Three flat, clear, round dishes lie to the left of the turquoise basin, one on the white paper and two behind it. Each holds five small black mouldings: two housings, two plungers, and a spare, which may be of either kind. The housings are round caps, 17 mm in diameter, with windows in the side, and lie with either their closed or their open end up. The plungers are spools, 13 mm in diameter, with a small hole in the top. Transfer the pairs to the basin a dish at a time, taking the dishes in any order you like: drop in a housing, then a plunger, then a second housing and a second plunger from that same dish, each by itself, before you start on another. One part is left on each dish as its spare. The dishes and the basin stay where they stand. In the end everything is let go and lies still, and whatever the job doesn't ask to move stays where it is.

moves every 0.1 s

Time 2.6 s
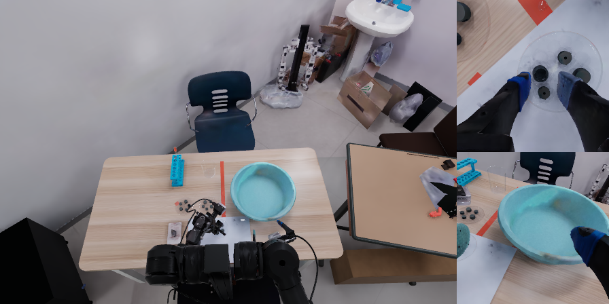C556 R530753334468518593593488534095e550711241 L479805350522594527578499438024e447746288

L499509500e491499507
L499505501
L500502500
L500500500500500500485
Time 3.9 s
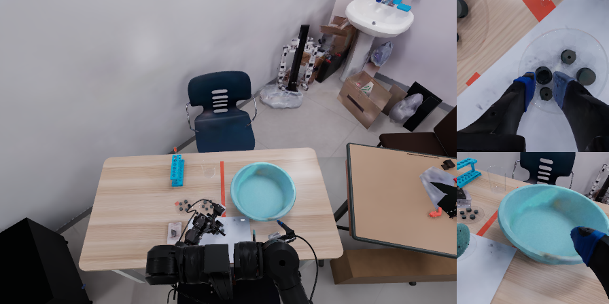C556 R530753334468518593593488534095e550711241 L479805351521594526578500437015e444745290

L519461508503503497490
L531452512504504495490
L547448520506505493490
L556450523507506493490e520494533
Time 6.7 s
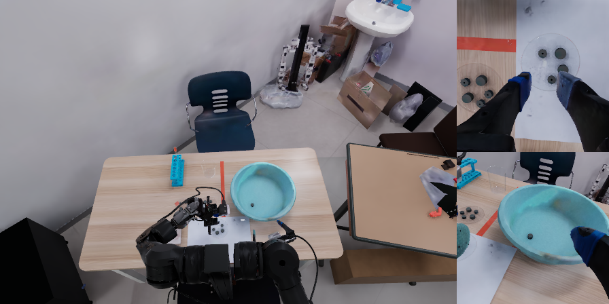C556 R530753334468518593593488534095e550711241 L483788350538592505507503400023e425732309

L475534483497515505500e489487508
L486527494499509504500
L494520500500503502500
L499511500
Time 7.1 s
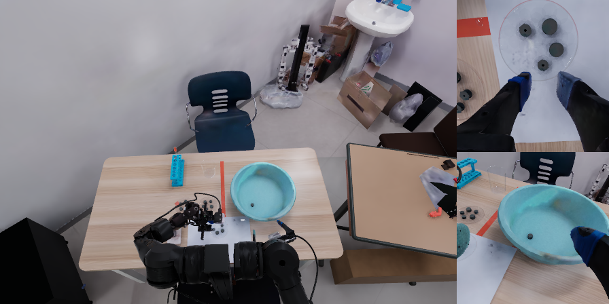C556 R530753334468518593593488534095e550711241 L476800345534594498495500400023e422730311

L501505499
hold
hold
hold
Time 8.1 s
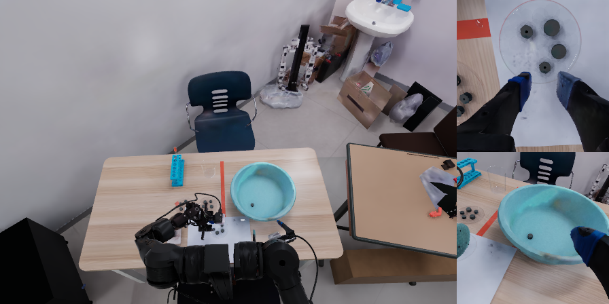C556 R530753334468518593593488534095e550711241 L476801346534594499494501400023e423730311

L500513497
L499513497
L499510499
L499508499
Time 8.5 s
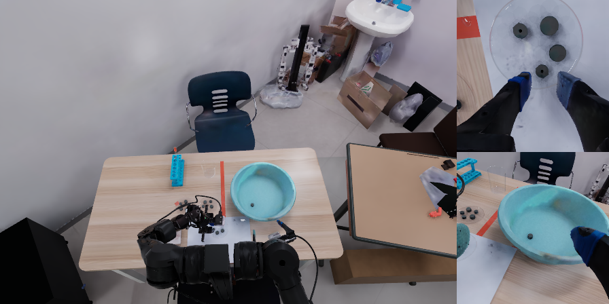C556 R530753334468518593593488534095e550711241 L476805345534594498493500400023e425731311

L500505500
L500504499
L500502500500500500484
L500500500500499500484
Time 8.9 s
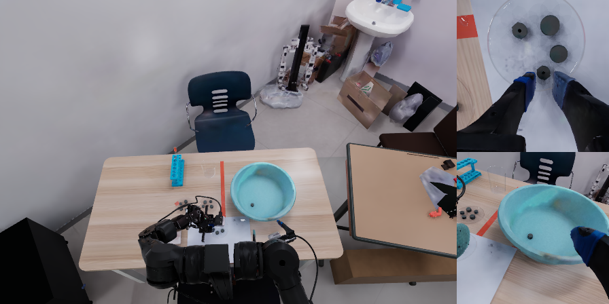C556 R530753334468518593593488534095e550711241 L476806345534594498493500400014e426732311

L500500499500499500492
L500500499500500500495
L500500500500500500495
L500500500500499500495
L503490501500497499490
L505480503501496498490
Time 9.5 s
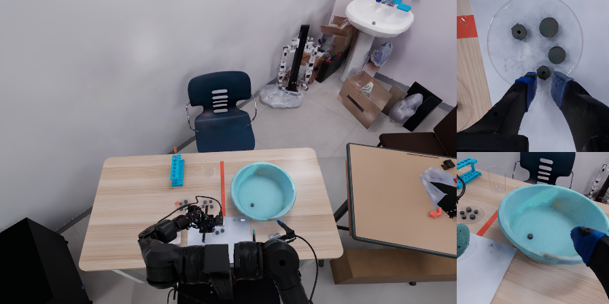C556 R530753334468518593593488534095e550711241 L477805344534594498495500400013e425732311

L518465511502490494490
L526456518503484492490
L539453524504481490490
L545455527504480490490
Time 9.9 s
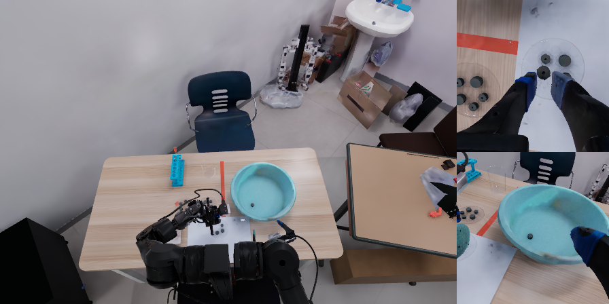C556 R530753334468518593593488534095e550711241 L486790352541591511520503402013e426732311

L552461531504479489490e527505514
L554468534504479489490e535505515
L555485536504479489490
L554501537504478490490
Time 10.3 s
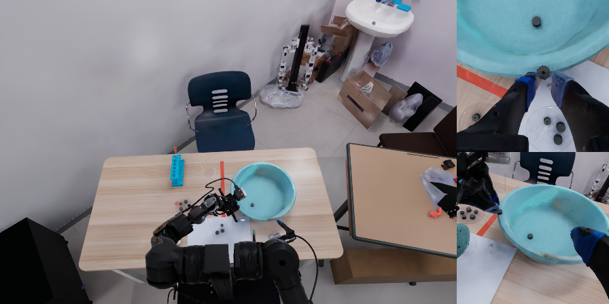C556 R530753334468518593593488534095e550711241 L508781365548582530548503413013e440734316

L542519532503480492490
L533529525502483493490
L517528517501487496490
L507524510500491499490
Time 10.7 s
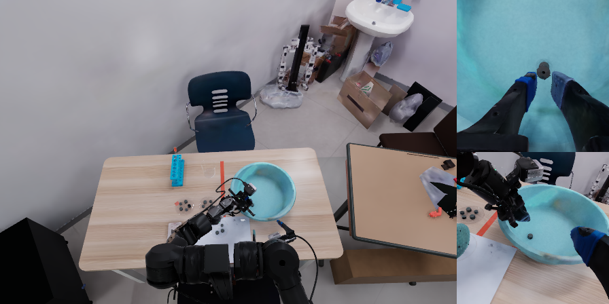C556 R530753334468518593593488534095e550711241 L520789375548577542566500425013e456735317

L503512505500495499514
L501504503500498500514
L500499503500500500511
L501498502e499497505
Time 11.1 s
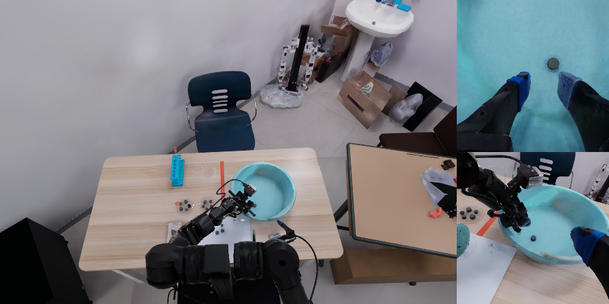C556 R530753334468518593593488534095e550711241 L520792375547577543568499427025e459735317

L500499502
L500498503
L500498502
hold
hold
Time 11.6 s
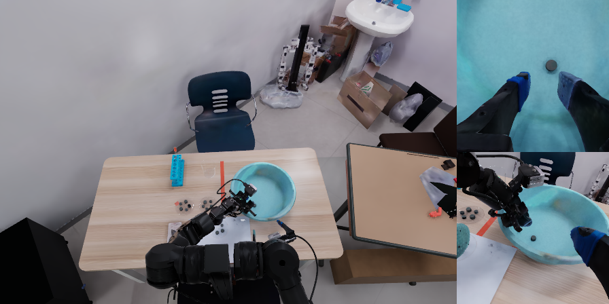C556 R530753334468518593593488534095e550711241 L521792375548577543567500426025e459734318

L495491497499499501500
L491483492498499502500
L481473483497499503500
L473468475495500504500
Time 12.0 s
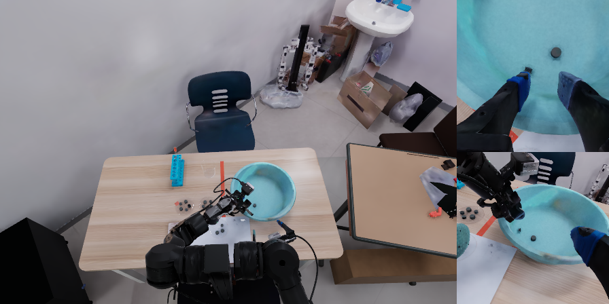C556 R530753334468518593593488534095e550711241 L514785371542581541569501428025e450735316

L462477466494500505500
L457485462494499505500
L454503457492499506500
L455512458492499506500
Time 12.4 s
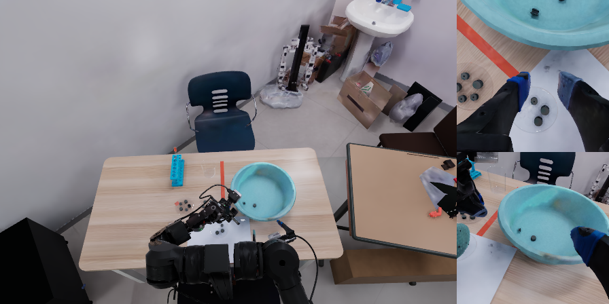C556 R530753334468518593593488534095e550711241 L496781357534587535571501429025e434736310

L456525459492498507500
L458532461492499507500
L469536469493499506500
L479535478494499505500
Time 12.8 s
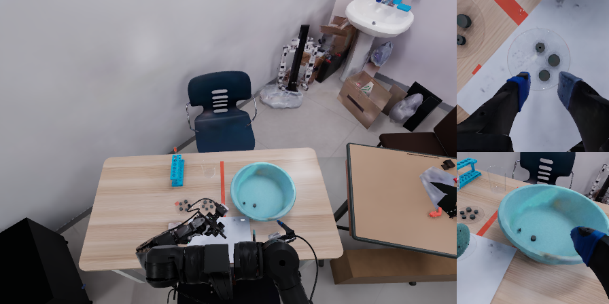C556 R530753334468518593593488534095e550711241 L482793345525593527573501432025e425736301

L492528489497500503500
L496523494
L500512497
L500506497
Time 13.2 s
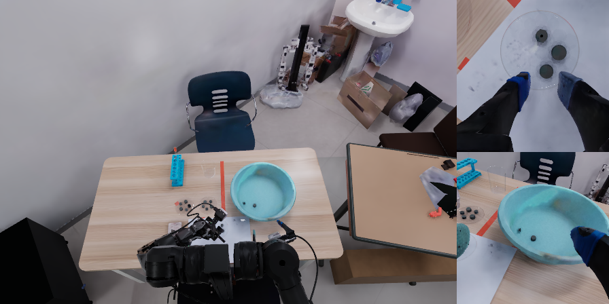C556 R530753334468518593593488534095e550711241 L480800343523594526573501432025e425737300

L501502498
L501501498
L501501498
L501501498
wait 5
L500503499
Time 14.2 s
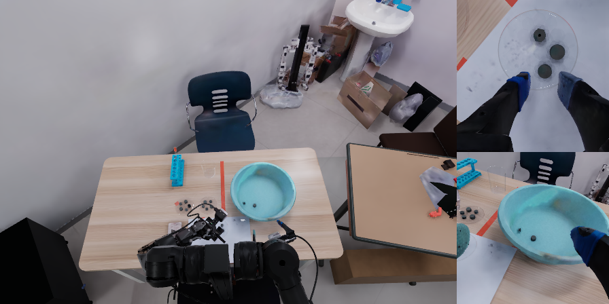C556 R530753334468518593593488534095e550711241 L480800343523594526573501431025e426737300

L500505498
L500507497
L500508497
L500509498
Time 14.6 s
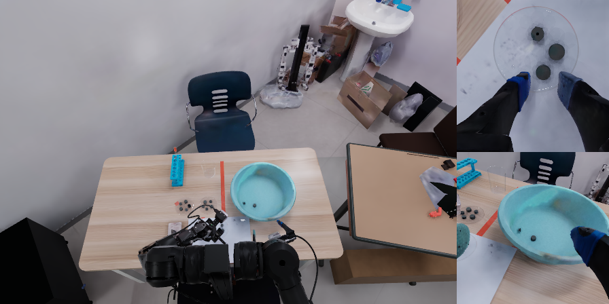C556 R530753334468518593593488534095e550711241 L481803342523594526573501431025e426738299

L500510498
L500508499
L500507499
L500504501
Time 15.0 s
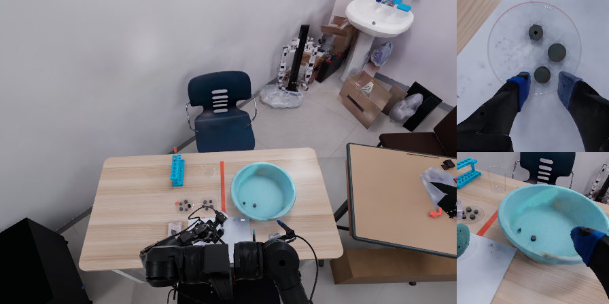C556 R530753334468518593593488534095e550711241 L481806342523594526573501431025e427738299

L499503500
L499501500500500500483
L500500500500500500483
L500500500500500500491
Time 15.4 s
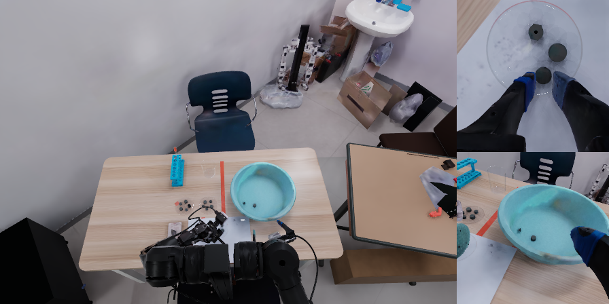C556 R530753334468518593593488534095e550711241 L481807342523594526573501431015e428738299

L500500500500500500494
L500500500500500500494
L500500500500500500494
L502491503
L505482505500500499490
L514469514502500497490
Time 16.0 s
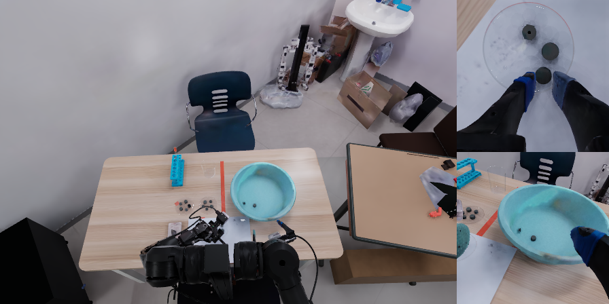C556 R530753334468518593593488534095e550711241 L482805341523594524572500430015e428738299

L522460524504500495490
L528456533505500495490
L535456535505500494490
L538461539506500494490
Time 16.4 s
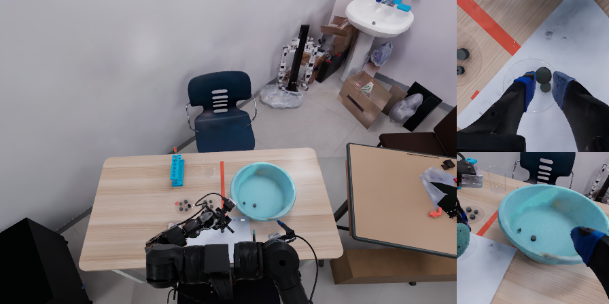C556 R530753334468518593593488534095e550711241 L493788353529591530571500430015e433737308

L539466540505500495490
L539481542504500496490
L542491543504500495490
L533512534503499496490
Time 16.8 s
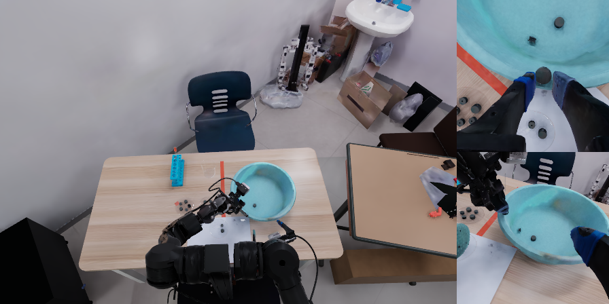C556 R530753334468518593593488534095e550711241 L508781367535587534570500429015e446735317

L524526525503499497490
L511529513
L503524506
L500512504500500500514
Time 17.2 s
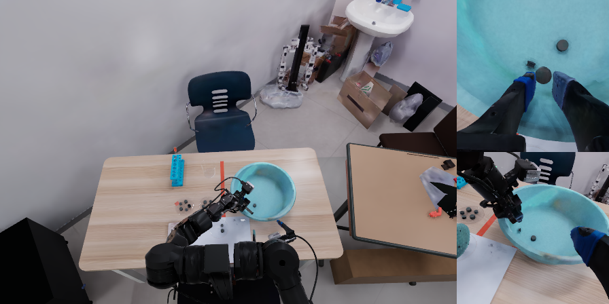C556 R530753334468518593593488534095e550711241 L514790374537585537571500430015e456733319

L500504502501500500509
L499500502501499500506
hold
L500499502
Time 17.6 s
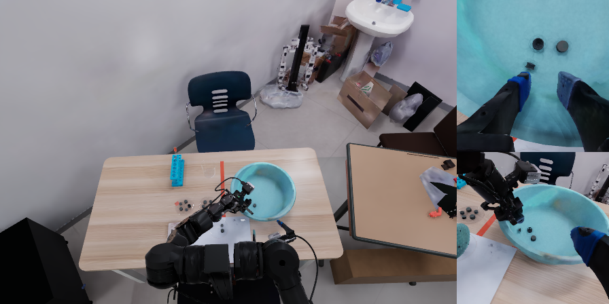C556 R530753334468518593593488534095e550711241 L515791374538585537570500429024e457733319

L500499502
hold
hold
L497489498499494500500
L493479496497489501500
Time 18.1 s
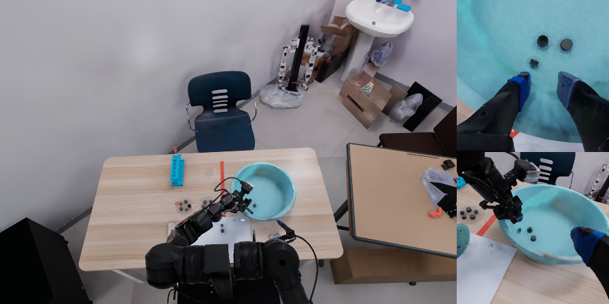C556 R530753334468518593593488534095e550711241 L514789374534586538575500433024e455734319

L484469486496483500500
L471467478494477501500
L460485466493475501500
L457500461494475501500
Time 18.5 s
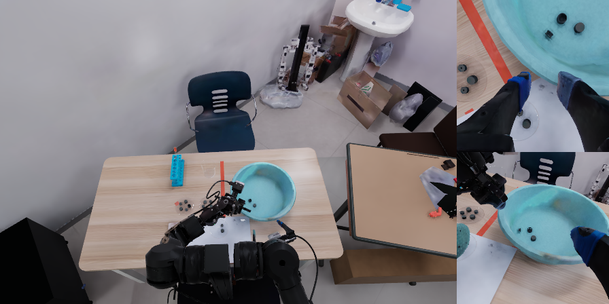C556 R530753334468518593593488534095e550711241 L501780365519589541592498462024e447737313

L455524458493475502500
L459535461493476502500
L472541470492477502500e515521445
L481541478492477501500
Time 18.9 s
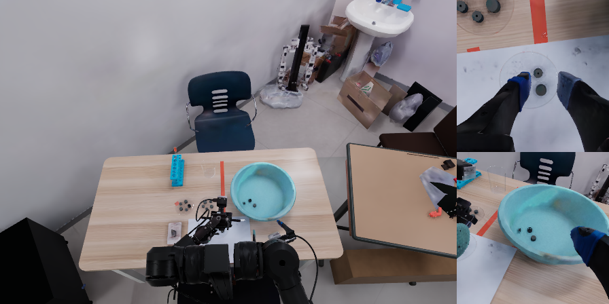C556 R530753334468518593593488534095e550711241 L487793352502593538600500494024e445744297

L494533486494486500500
L495525493497495501500
L498513497e511501490
L499505497e509501492
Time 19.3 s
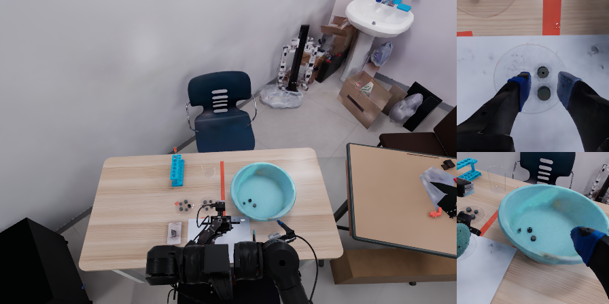C556 R530753334468518593593488534095e550711241 L485800351499593536600501502024e451745292

L500502497
L500501498
hold
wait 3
L500506500
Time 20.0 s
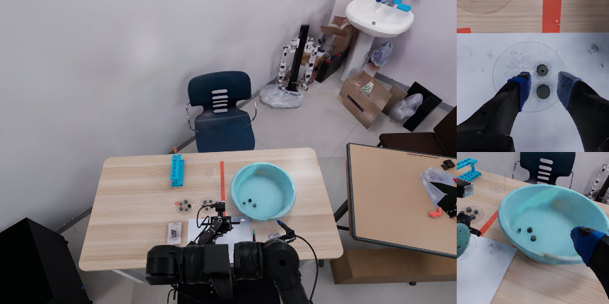C556 R530753334468518593593488534095e550711241 L485801351499594535600501502024e452746291

L500511500
L500513499
L501512498
L500510499
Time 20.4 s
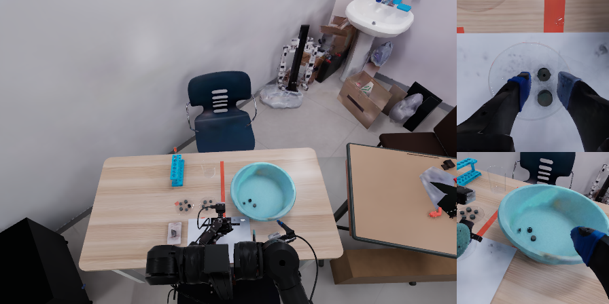C556 R530753334468518593593488534095e550711241 L485805351498594535600501502024e453746290

L500508499e507500496
L500505499e507500496
L501503499
L500501500500500500484
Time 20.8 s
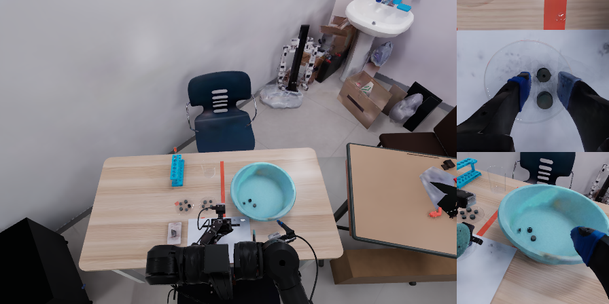C556 R530753334468518593593488534095e550711241 L485807350499594534600500503020e455746290

L500500501500500500484
L500499501500500500491
L500499501500500500494
L500499501500500500495
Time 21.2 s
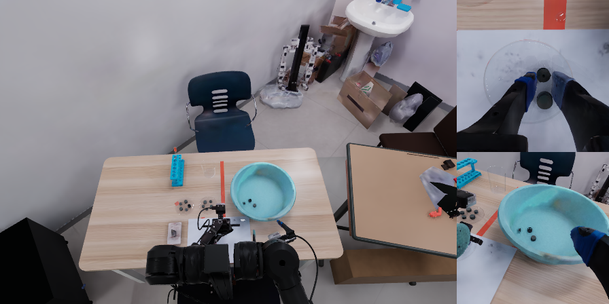C556 R530753334468518593593488534095e550711241 L485807350499594534600500502013e455746290

L500499501501500500495
hold
L502489502501503499490
L503478504503506499490
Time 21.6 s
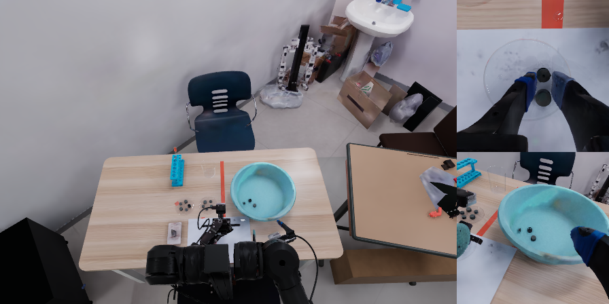C556 R530753334468518593593488534095e550711241 L486805350500594535600500501013e455745290

L512460516508514497490
L519450523511521495490
L529445535514524494490
L535447541514524494490
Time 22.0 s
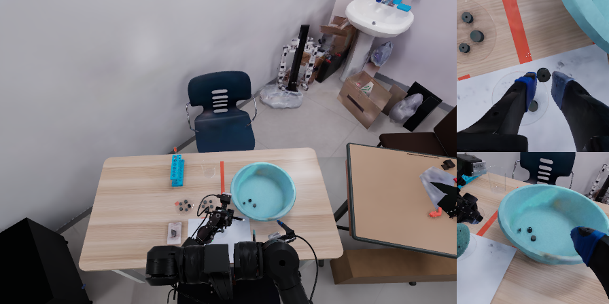C556 R530753334468518593593488534095e550711241 L493787360516588545596497472013e451744296

L545467545513524494490
L552483547513524494490
L545512534511523496490e514484536
L537530524511523496490e511483530
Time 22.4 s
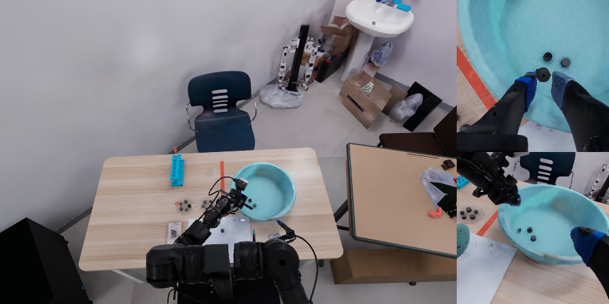C556 R530753334468518593593488534095e550711241 L513782377541575552580497441013e456740309

L522533513508517499490
L509529506504511500490
L505514502501506500514
L501504502500502500513
